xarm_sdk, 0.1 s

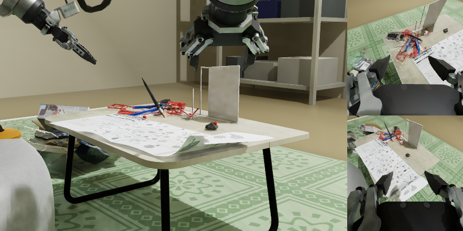R 408 -254 143, 44 65 -62, 84 -55 2, 74. L 398 215 130, 69 -29 -66, -40 -92 -1, 88. Camera -53 -805 198, 55 82 -18, 83 -56 0
right.set_servo_cartesian([408.0, -254.2, 142.7, 178.1, -51.7, 58.4])
right.set_gripper_position(678)
left.set_servo_cartesian([398.1, 215.2, 129.6, -178.9, -48.6, -24.4])
left.set_gripper_position(807)

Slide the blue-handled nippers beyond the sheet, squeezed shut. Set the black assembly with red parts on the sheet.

right.set_servo_cartesian([450.1, -227.6, 125.4, 178.4, -50.2, 72.6])
right.set_gripper_position(571)
left.set_servo_cartesian([434.5, 180.9, 100.5, -177.9, -46.4, -28.8])
left.set_gripper_position(789)
